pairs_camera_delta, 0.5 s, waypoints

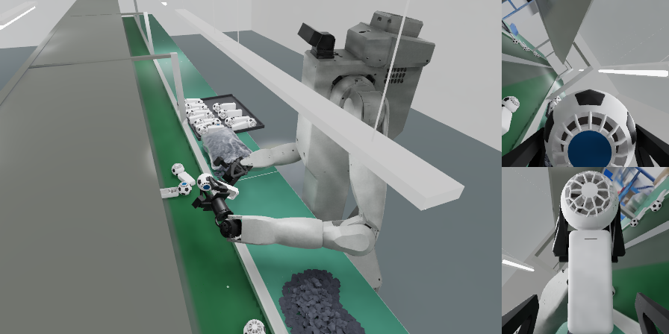R -100 63 1286, -25 34 -91, -60 68 42, 80. L -173 69 1184, -49 -72 49, 59 -69 -43, 67. Camera 965, 0 -83 -56

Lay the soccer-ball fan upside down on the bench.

R: position x=-26 y=+19 z=-54 rotation rx=-1.5 ry=+1.0 rz=+1.3 grip=+1 | L: position x=-1 y=+0 z=-4 rotation rx=-0.1 ry=-0.4 rz=+0.1 grip=-40
